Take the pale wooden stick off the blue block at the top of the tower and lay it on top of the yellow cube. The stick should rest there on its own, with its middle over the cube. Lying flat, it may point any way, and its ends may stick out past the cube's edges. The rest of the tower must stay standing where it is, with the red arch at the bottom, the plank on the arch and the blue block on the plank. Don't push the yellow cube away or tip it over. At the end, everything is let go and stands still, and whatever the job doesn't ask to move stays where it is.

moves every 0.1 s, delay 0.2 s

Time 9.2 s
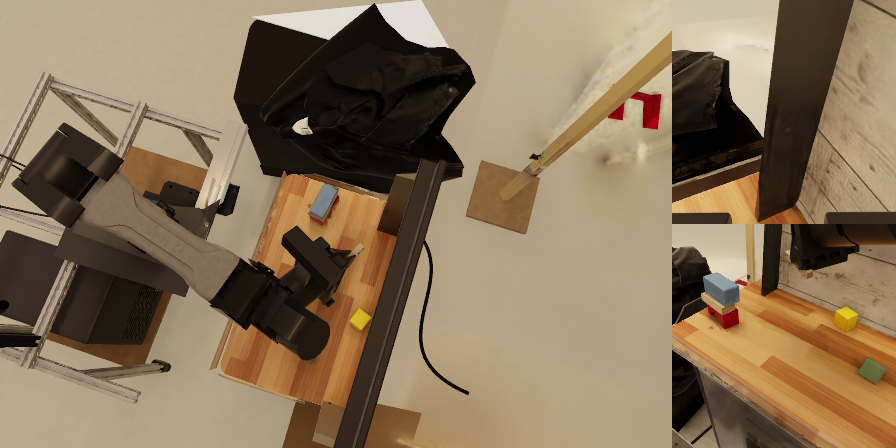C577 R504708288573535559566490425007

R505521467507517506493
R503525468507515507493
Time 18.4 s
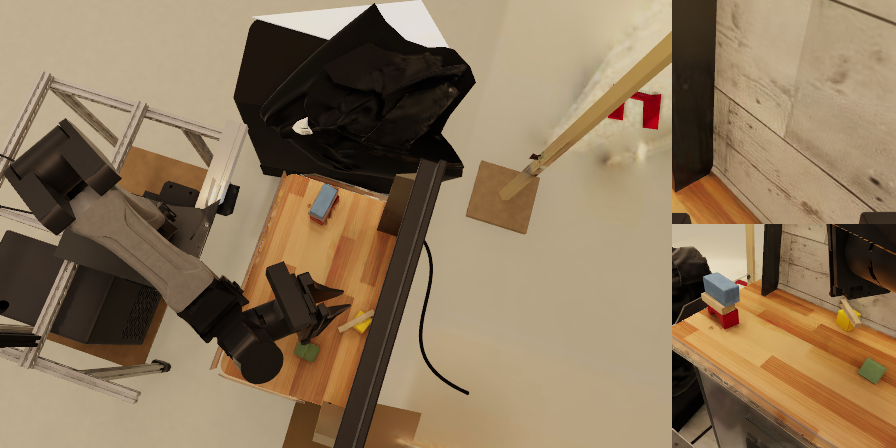C577 R501710273588528538543484411023

hold
hold
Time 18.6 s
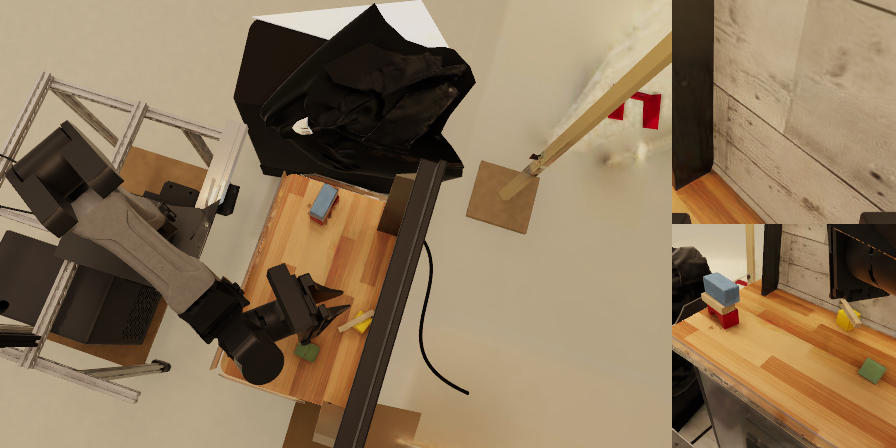C577 R501711273588529538543485411023

hold
hold
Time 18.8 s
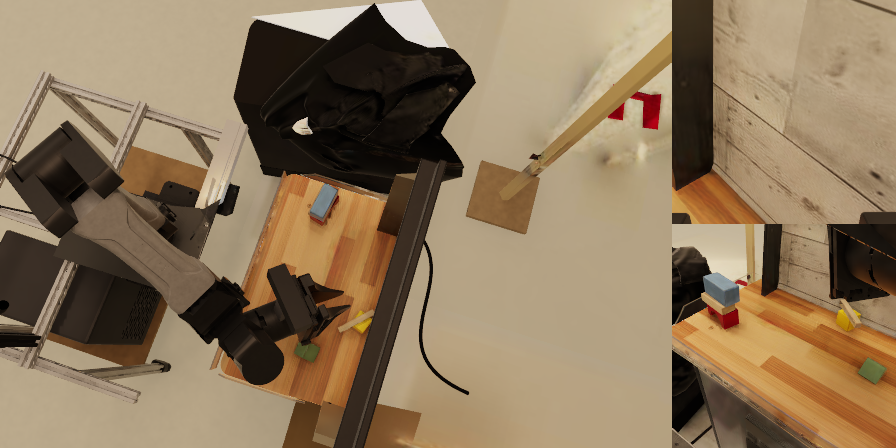C577 R501711273588529538543485411023

hold
hold
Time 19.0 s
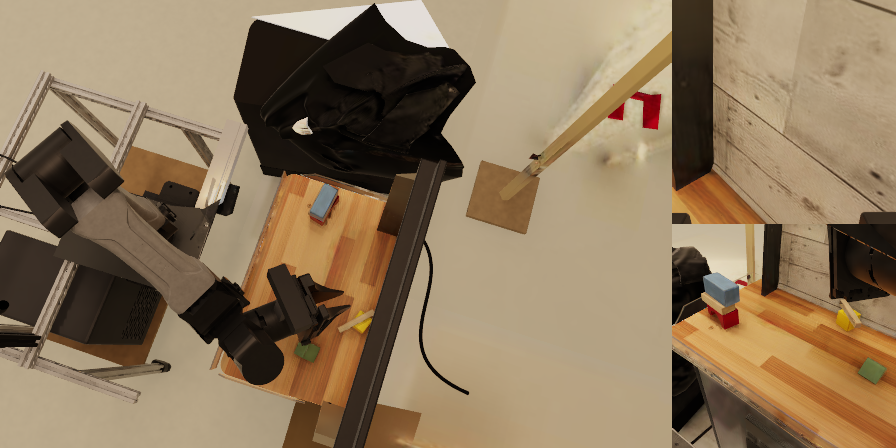C577 R501711273588529538543485411023

hold
hold
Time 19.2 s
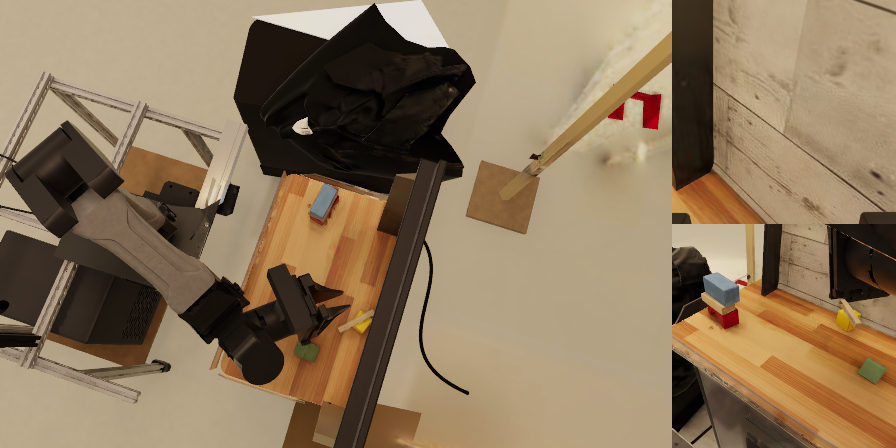C577 R501711273588529538543485411023

hold
hold
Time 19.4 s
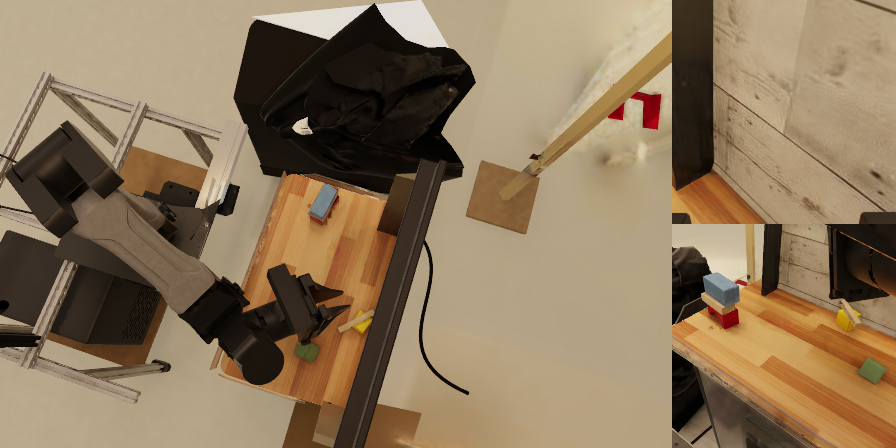C577 R501711273588529538543485411023

hold
hold
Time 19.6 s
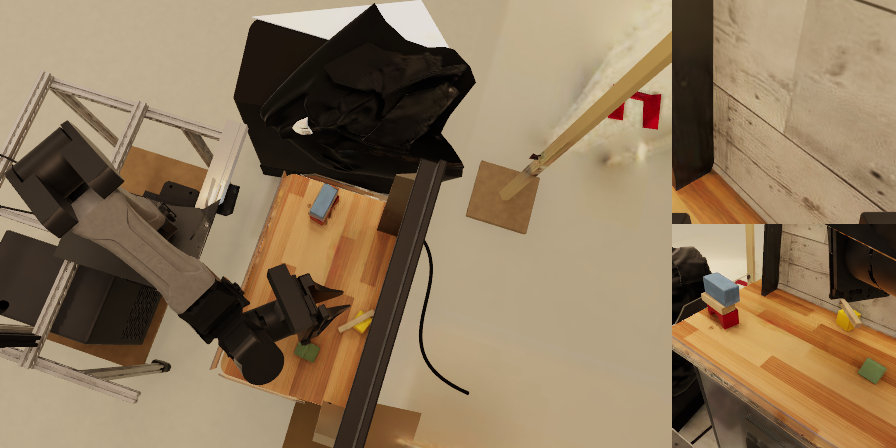C577 R501711273588529538543485411023

hold
hold
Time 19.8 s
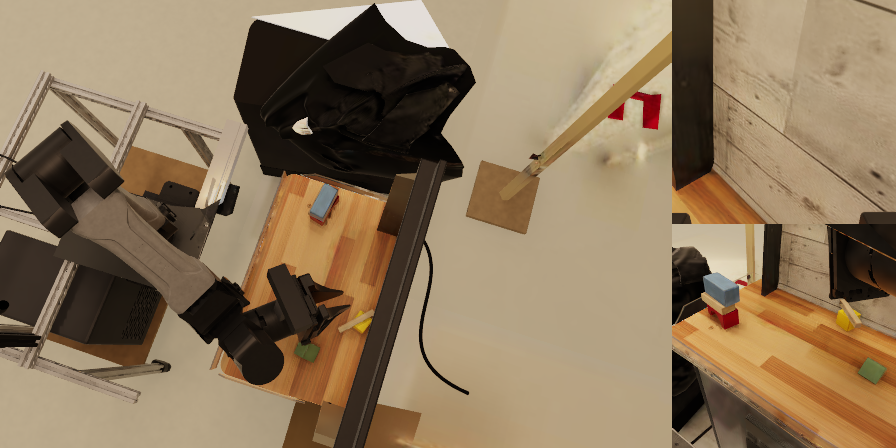C577 R501711273588529538543485411023

done
